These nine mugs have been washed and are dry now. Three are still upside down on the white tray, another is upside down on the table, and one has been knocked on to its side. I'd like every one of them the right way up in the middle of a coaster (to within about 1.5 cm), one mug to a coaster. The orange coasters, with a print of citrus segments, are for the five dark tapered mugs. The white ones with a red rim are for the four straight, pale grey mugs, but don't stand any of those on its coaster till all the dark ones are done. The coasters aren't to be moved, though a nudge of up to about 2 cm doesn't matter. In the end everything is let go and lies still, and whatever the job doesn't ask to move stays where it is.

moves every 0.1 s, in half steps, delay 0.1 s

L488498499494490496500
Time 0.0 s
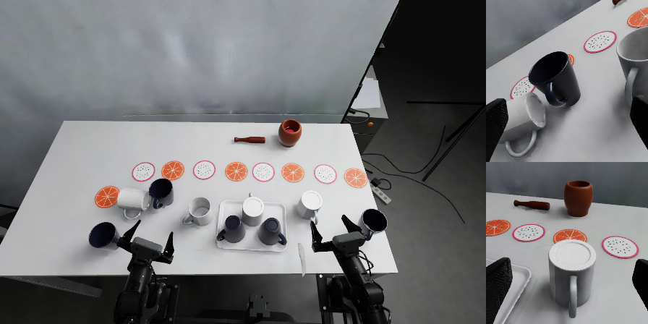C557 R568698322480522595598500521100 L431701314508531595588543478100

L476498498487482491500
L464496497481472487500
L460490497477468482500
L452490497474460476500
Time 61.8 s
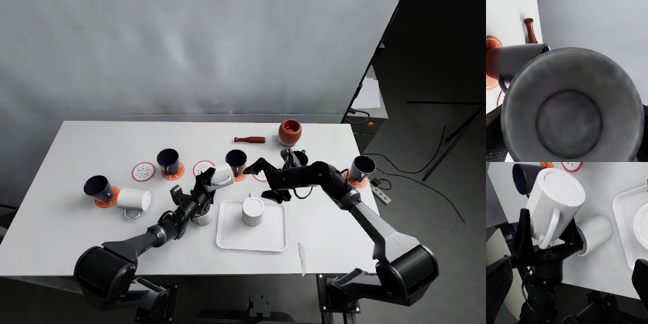C557 R509678343430566526558575467099 L473698361536518591504402518080

R519550481553484462500 L468502554498506560490
R521550482555484464500 L474506552498510560490
R521550485554482468500 L480512553496512560490
R521550485552480470500 L484516553494516562490
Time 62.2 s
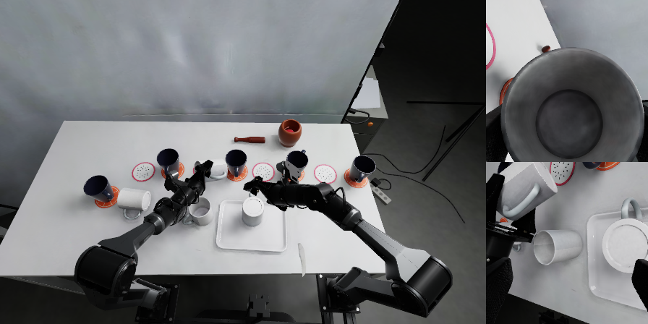C557 R512686337440570539574567494099 L467699369531531590537409519080

R521550487552476470500 L486516551494518560490
R521548487552474472500 L486516549494518560490
R521548489552470474500 L488516549494520558490
R523546490552468476500 L488516549492522558490
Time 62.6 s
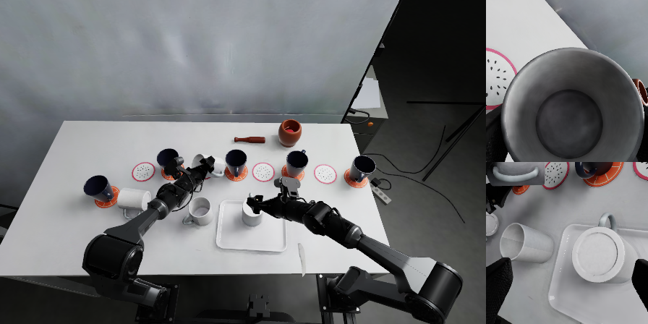C557 R515694334445567550582553521099 L465702376528545585567428516080

R523546488552464476500 L487516547492524558490
R521544483550460476500 L485516547492526558490
R519542481550456476500 L485516545490526555490
R521540482548456477500 L485516545488524553490
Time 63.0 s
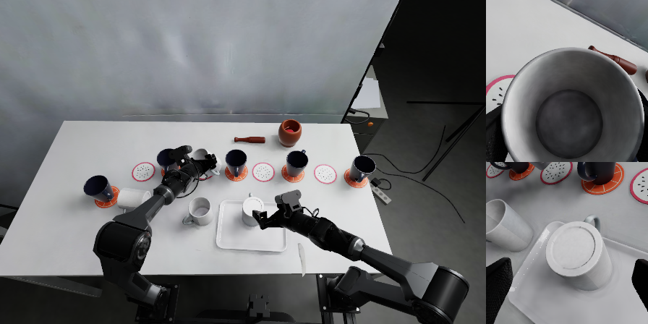C557 R519701332443561556582536544099 L463705383524556579587451508080

R519536481542454477500 L483518541488524551490
R518534479536456479500 L481518539488526551490
R505534482529460482500 L483522535491524545490
R497536488525464486500 L484524533491522541490
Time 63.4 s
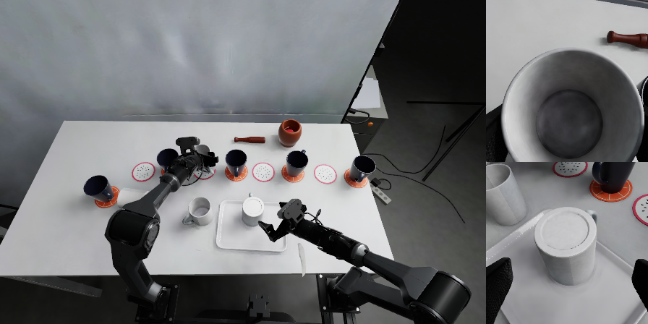C557 R524707330437554555570510571099 L461709390517568571598481495080

R488532499515478491500 L486536525492516531490
R485526507506490494500 L489548519494512524490
R490518505 L491536511497506514490
R494512502 L495516508497502508490
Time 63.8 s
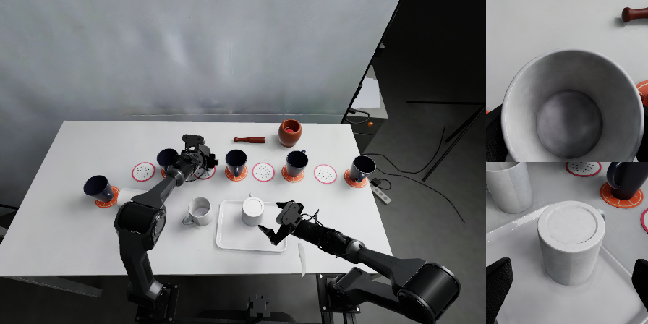C557 R523711330433553553562501578099 L459715393513573567599496486080

R494506500 L498500506
R496506500 L500496506
R496506498 L498496506
R496504498 L498496506
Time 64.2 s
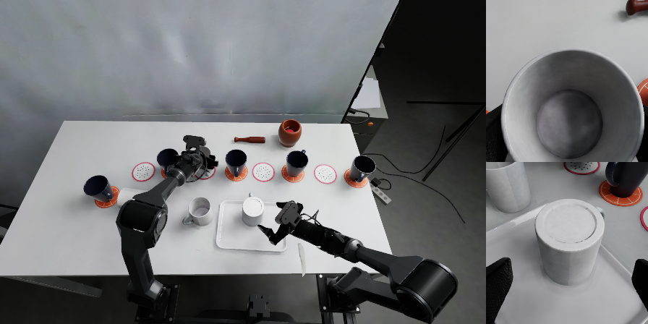C557 R522712330434553553563501578099 L458717394511574567599499484080

R496504498 L498498502
R498504498
hold
hold
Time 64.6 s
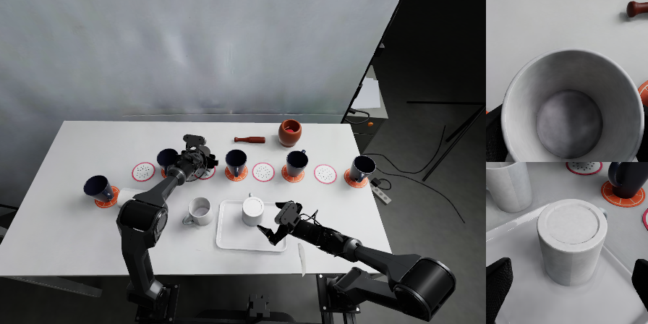C557 R522712330433553552562501578099 L458717394511574566599500484080

hold
hold
R485516513 L500512502502502498490
R468530528 L502522502502504498490
R455536541 L502530502502506498490
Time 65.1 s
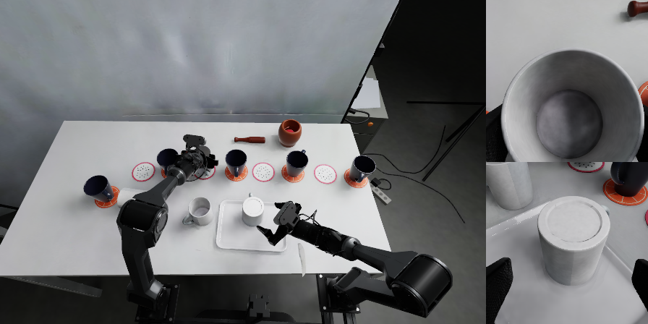C557 R521714331433554551561501579099 L458717394511574567599499484080

R446532548 L500536498500506500490
R447526546 L500536496
R451524543 L500530496
R461516533 L502524496
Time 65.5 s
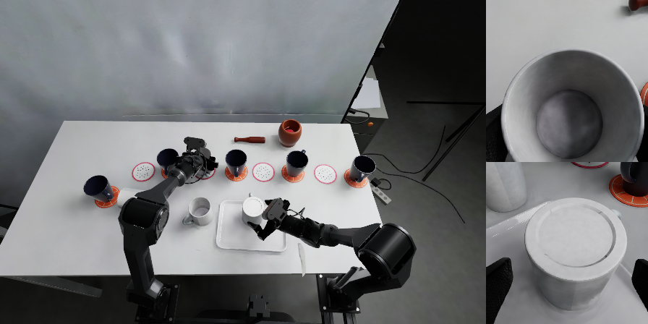C557 R513721337434555551561501579099 L458722395512573567598499482080

R470512526 L502520496
R483504517 L502514496
R489498509 L502512494
R496494506 L502510494
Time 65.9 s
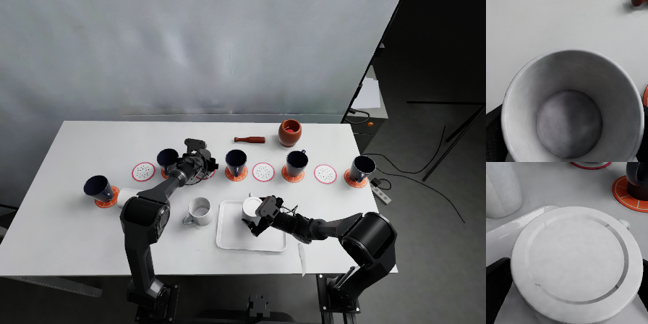C557 R508724340434555551561501579099 L458724395512573567598499482080

R496492506 L502508494
R496494506 L500508494
R498494504 L500508494
R498496502 L502506494
